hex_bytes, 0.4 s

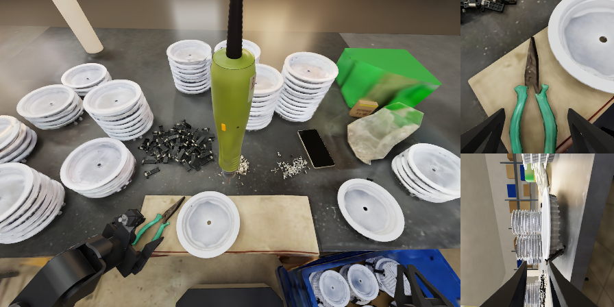R 428 476 -20, 2 1 100, 0 100 -1, 23. L -196 487 65, 38 77 52, 78 3 -62, 71. Camera 534, 2 85 53, 100 -2 0

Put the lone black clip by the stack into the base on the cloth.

800800800800800800C159BE5C68D1AE19084BB461
